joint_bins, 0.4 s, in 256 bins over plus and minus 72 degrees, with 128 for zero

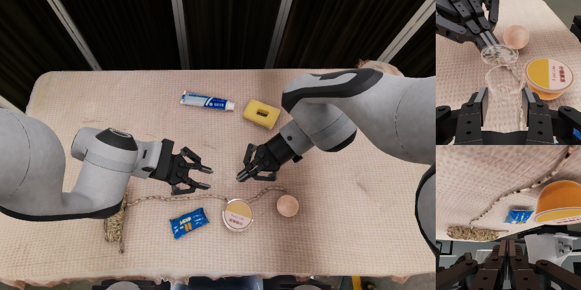R joints -20 21 21 -137 45 110 -19, 350 -75 103, -46 74 -49, -85 -52 0, 1. L joints 27 11 -33 -152 -74 123 112, 341 32 111, -12 -86 -50, -99 14 0, 33. Camera 157 -12 828, 37 1 -93, 1 -100 -1

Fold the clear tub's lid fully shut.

129 117 130 125 132 122 133 1 128 128 128 128 128 128 128 1
